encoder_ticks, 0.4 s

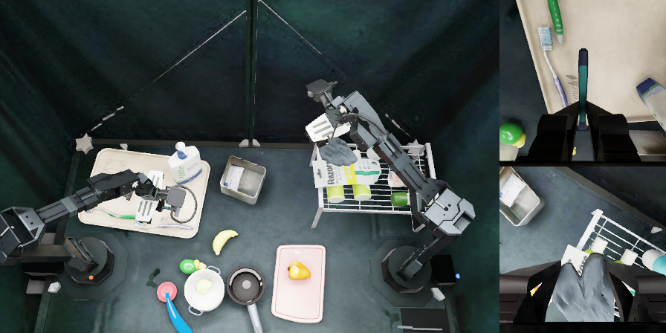R joints -46 3 -23 -4 102 16, 275 -199 312, 15 7 -99, 48 -88 1, 50. L joints 44 -20 47 -10 54 59, 158 262 76, 2 -23 -97, 99 -15 6, 7. Camera -297 3 1304, 44 0 -90, 3 -100 1
1519,2079,1781,2006,3211,2231,50,2553,1816,2578,1933,2664,2714,7

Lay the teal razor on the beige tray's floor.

1625,2281,1561,2031,3200,2108,44,2918,1751,2656,1901,2746,3104,1
